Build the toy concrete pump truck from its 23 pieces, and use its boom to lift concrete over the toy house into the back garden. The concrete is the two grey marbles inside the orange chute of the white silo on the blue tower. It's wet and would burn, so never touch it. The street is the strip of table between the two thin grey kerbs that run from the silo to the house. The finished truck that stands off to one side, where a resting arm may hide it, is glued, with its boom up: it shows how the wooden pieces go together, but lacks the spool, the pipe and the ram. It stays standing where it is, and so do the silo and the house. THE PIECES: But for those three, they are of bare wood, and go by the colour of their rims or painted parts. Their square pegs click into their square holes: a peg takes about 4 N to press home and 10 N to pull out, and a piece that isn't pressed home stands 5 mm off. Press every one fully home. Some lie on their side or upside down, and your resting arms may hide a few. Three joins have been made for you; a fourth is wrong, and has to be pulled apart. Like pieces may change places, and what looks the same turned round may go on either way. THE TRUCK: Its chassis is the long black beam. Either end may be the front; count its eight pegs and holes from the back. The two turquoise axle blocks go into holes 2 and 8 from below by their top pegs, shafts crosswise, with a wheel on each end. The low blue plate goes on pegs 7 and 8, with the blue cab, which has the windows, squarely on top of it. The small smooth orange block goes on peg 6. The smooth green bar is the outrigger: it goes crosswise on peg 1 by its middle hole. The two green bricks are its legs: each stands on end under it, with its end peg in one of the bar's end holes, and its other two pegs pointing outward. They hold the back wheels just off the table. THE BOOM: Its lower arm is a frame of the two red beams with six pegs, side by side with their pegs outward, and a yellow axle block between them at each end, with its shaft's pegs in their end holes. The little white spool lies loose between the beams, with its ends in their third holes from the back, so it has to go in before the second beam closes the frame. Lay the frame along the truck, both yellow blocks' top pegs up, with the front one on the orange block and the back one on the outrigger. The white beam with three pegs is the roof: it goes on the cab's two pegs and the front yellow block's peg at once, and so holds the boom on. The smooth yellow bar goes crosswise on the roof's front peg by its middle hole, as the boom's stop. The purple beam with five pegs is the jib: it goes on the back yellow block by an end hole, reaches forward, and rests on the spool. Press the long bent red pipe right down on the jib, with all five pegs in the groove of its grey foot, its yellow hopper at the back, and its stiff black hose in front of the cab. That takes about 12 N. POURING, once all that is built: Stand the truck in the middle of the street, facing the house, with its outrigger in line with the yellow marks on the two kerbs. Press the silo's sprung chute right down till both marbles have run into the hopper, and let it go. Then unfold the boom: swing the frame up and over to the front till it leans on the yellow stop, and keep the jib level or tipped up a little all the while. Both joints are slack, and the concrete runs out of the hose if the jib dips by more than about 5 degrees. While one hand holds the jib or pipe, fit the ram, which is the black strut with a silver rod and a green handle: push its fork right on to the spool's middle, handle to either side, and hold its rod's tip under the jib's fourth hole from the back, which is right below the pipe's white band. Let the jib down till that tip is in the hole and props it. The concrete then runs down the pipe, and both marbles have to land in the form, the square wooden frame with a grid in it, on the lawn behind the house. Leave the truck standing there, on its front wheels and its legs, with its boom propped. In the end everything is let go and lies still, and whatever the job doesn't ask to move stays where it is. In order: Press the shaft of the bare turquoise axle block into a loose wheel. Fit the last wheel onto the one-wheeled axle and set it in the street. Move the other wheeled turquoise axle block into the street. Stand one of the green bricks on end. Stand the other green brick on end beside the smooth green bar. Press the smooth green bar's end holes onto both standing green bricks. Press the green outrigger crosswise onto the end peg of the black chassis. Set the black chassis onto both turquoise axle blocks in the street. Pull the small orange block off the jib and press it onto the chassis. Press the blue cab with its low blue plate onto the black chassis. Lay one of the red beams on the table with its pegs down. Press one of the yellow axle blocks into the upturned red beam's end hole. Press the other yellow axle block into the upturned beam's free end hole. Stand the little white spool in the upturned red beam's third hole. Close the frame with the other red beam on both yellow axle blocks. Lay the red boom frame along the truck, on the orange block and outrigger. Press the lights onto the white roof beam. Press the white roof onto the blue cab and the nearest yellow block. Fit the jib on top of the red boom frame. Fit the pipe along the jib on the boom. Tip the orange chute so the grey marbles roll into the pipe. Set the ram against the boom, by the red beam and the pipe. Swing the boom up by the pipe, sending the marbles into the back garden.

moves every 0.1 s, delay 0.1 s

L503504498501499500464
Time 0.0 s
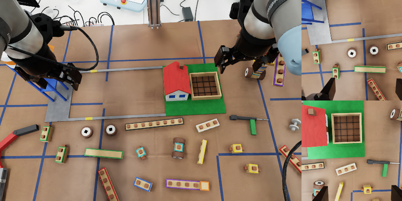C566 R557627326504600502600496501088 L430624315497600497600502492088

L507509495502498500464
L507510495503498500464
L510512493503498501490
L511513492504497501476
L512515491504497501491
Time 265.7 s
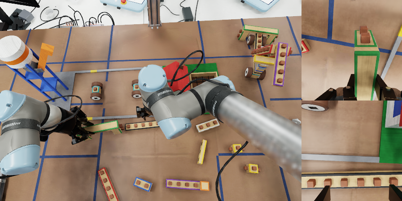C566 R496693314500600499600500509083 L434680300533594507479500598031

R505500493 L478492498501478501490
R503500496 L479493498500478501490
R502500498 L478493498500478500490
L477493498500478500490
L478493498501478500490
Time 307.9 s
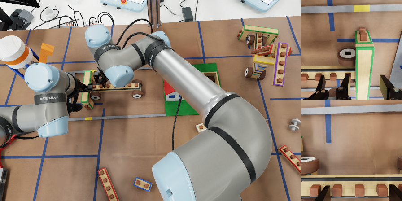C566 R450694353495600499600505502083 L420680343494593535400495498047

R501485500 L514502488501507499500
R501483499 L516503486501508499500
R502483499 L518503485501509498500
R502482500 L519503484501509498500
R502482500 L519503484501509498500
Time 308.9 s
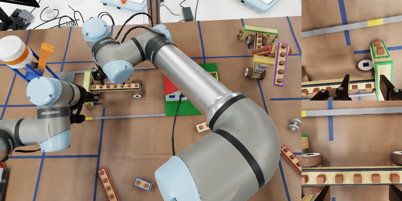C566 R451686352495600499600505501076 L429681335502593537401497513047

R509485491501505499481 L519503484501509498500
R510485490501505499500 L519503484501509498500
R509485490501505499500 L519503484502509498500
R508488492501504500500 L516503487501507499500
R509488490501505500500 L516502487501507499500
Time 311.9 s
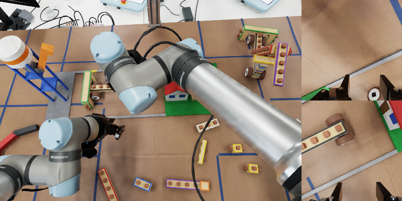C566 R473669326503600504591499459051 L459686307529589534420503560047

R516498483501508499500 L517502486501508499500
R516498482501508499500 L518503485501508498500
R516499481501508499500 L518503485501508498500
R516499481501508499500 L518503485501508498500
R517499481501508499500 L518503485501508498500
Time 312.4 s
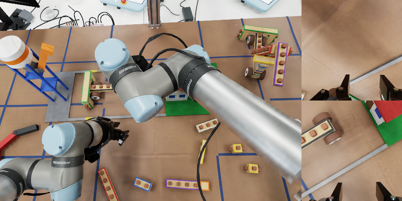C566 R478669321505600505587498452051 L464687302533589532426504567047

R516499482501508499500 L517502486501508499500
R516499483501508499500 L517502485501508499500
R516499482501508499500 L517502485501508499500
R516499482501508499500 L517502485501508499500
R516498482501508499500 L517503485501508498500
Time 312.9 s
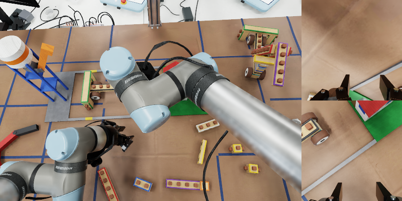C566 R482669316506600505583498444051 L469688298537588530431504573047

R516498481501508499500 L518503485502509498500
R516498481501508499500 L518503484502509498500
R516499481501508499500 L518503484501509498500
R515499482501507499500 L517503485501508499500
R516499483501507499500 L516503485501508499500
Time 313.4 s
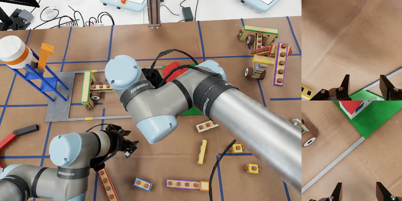C566 R487669310508600506578497438051 L474688293541587528438504578047

R516499482501507499500 L517503485501508499500
R516499482501508499500 L517503485501508499500
R516499482501508499500 L517504484501508499500
R517499481501508499500 L518504484501508498500
R517499481501508499500 L518504484501509498500
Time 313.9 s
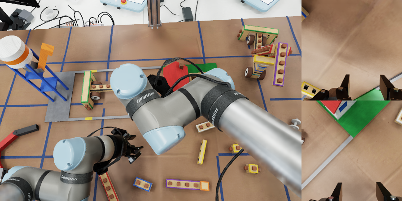C566 R491669304509599506573497432051 L479689288544586525445504583047

R517499481501508499500 L518504484501509498500
R516499483501508499500 L517503485501508499500
R515499483501508499500 L516503485501508499500
R516499483501508499500 L517503485501508499500
R516499482501508498500 L517503485500508499500
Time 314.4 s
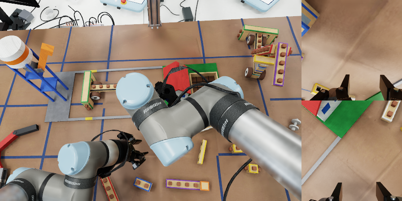C566 R496669299511599506567497426051 L484690284548585522452504588047

R516499481501508498500 L517503484500508498500
R517500481500508498500 L518503484500509498500
R517500480500508499500 L518503484501509498500
R517500481500508499500 L518504484501509498500
R516499482501507499500 L516503485501508499500
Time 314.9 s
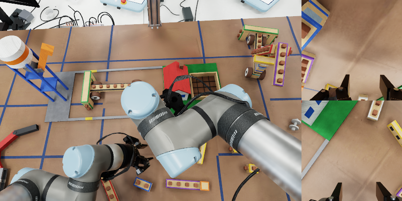C566 R501669293513599505560496420051 L489691279551584518460504592047

R516499483501508499500 L516503485501508499500
R516499483501508499500 L516503485501508499500
R517499482501508499500 L517503485501508499500
R517500482501508499500 L518504484501508498500
R518500481501508499500 L518504484501508498500
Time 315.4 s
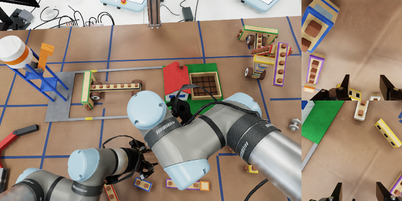C566 R505669288514599505554496416051 L494691274553583515468503595047

R518500481501508498500 L518504484501508498500
R518500481501508498500 L518504484501509499500
R516499483501508498500 L516503485501508499500
R516500483501508499500 L517503485501508499500
R516501482501508499500 L517502486501508499500
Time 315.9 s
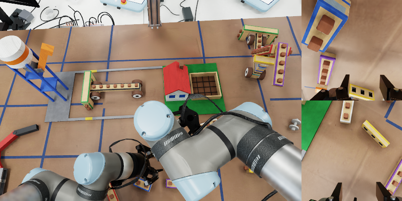C566 R510669282516599505547496412051 L499693269555583511476503597047

R516501481501508499500 L518502485501508498500
R517502481501508499500 L518503485501509498500
R517502481500508499500 L519503484501509498500
R517502481500509499500 L519503484501509498500
R517502481500509499500 L519503484501509498500
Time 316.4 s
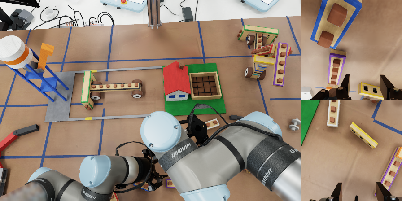C566 R514669276518598504539497408051 L504693264557582507485502599047

R515502484501508499500 L516502487501508499500
R515504485501507499500 L516502487501507499500
R515507485501507498500 L515502487501507499500
R515509485501508498500 L516502487501507499500
R515510484501508498500 L516502486501508498500
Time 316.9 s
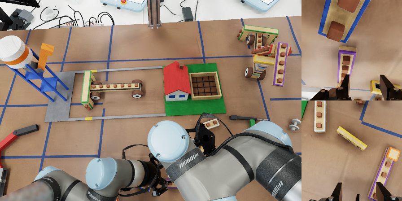C566 R519670271519598503532497405051 L508694260559581503493502600047

R515511484501509499500 L517502486501508498500
R515511484501509499500 L517503486501508498500
R515512484501509499500 L517503486501508499500
R512509487501507499500 L514502489501507499500
R512510488501507499500 L511502491501505499500
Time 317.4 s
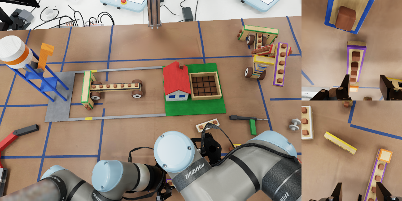C566 R523674266521598502523497403051 L513695255560580499501501600047

R512511488501507499500 L509501494501504499500
R512513487501507499500 L507501495500503499500
R513514486501508499500 L506501496500503499500
R513515486501508499500 L506501496
R513515486501508499500 L506501496500503500500
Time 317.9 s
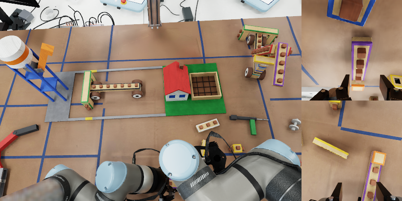C566 R526677262522597502516498401051 L515695253561579497505500600047

R513515486501508499500 L506501495
R512513487501507499500 L505501496501503500500
R512512488501507499500 L504501497
R511512488500507499500 L503501499
R511511489500507499500
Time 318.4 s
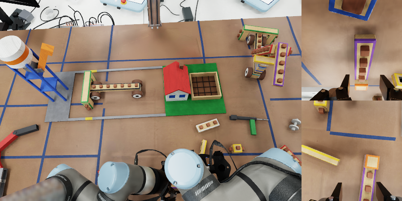C566 R530682258523597501508499400051 L517695252561579495508500600047

R510511490500506499500
R509510490501506499500
R508509491501505499500
R508508492501505499500
R507507493501504499500
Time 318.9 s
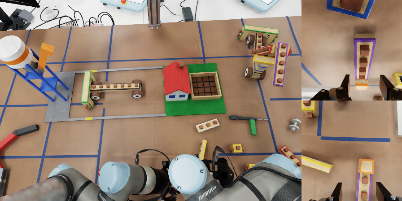C566 R532685255524597499502499400051 L517695252561579495508499600047

R506507493500504500500
R506506494500503500500
R505506495500503500500
R505505495
R504505496500503500500
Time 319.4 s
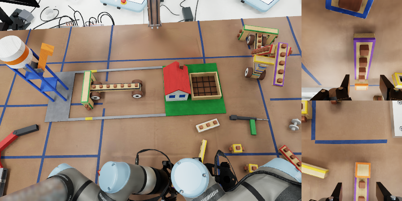C566 R534687253525597499498499400051 L517696252561579495508499600047

R503503496
R503503497
R503503497
R503503497501502500500
R503503497
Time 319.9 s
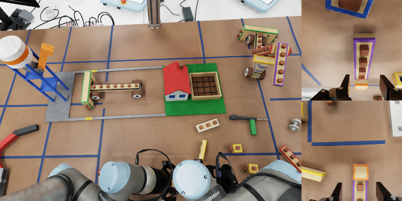C566 R535688252525597498496499400051 L517696252561579495508499600047

R502503497
R502502498500502499500
R502502498
R502502497
R503503497
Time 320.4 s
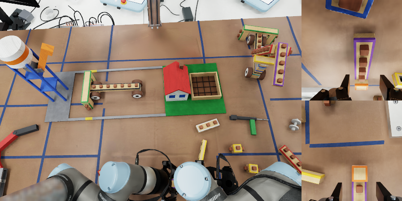C566 R536689251525597498494500400051 L517695252561579495508499600047

R503503497500501500500
R503503497
R503503497500502500500
R502502498
R502501499
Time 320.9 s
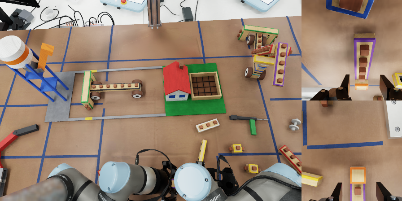C566 R536690250526597498493500400051 L517695252561579495508499600047

hold
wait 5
R500503500 L501502500
R501506500 L503504499
R502510500 L506508499
R503513500 L508510499
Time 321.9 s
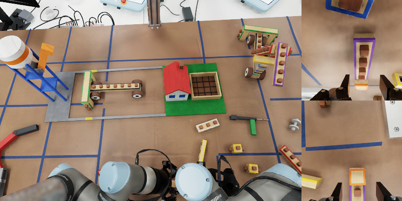C566 R537690250526597498492500400051 L517696252561579495508499600047

R503514500 L509512499
R503514500 L509511499
R503513500 L509511499
R503512500 L509510499
R503512500 L508509500
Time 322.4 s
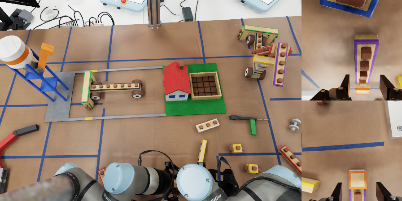C566 R538694250526597497492500400051 L520699251561579495508499600047

R503511500 L508509500
R503510500 L507508500
R503509500 L506507500
R502507501 L505506500
R502506501 L505505500
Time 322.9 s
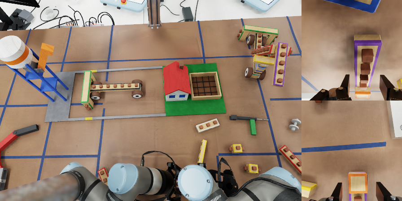C566 R539697250526597497492499400051 L522702251561579495508499600047

R502506501 L505505500
R502506501 L504505500
R502505500 L504504499
R502505500 L504504499
R501505500 L504504500
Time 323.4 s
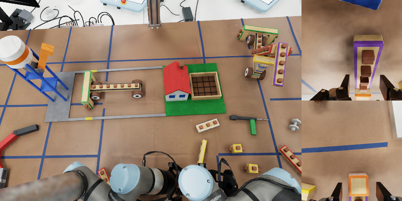C566 R539699250526597497492499400051 L523703251561579495508499600047

R501505500 L503504500
R501504501 L503504500
R501504501 L503504500
R501504501 L503503500
R502504501 L503503500
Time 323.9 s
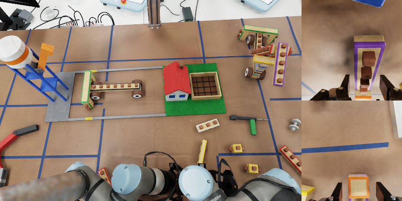C566 R539700250526597497492499400051 L524704251561579495508499600047

R502504500 L503503500
R502504500 L503503500
R501504500 L503503500
R501503500 L503503500
R501502501 L502502500
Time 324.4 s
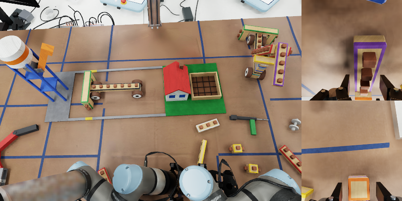C566 R540702250526597497492499400051 L524705251561579495508499600047

L502501500
hold
R500501501501500500460 L501501500500500500460
R500501500501500500460 L501501500500500500460
R500500500501500500460 L501500500500500500460
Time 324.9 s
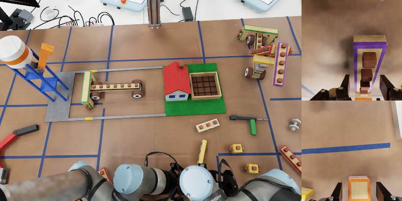C566 R540702250526597498492500400051 L525705251561579495508499600047

L500500500
R500500500500499500462 L500500500500500500465
R500498499500500500469 L500500499499500499469
R499498499500500500469 L500500499499500500469
R499498499500500500469 L500500499499500500469
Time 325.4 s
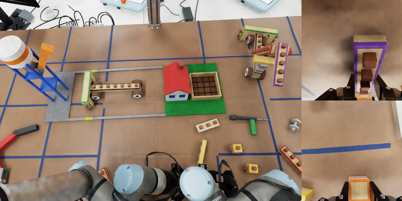C566 R540702250526597498492500400031 L525705251561579495508499600031

hold
hold
hold
hold
hold
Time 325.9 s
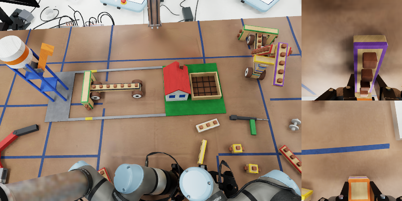C566 R540702249526597498492500400031 L525705251561579495508500600031

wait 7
R499498501
R499498501
R499496501
R499494501
R499492501
R499489501
R499487501
R499485501
R499487501
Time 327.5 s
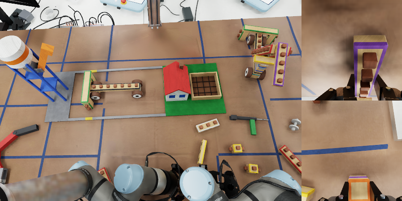C566 R540699249526597498492500400031 L525705251561579495508500600031

R500488500
R500490500
R500492500
R499495500
R499497500
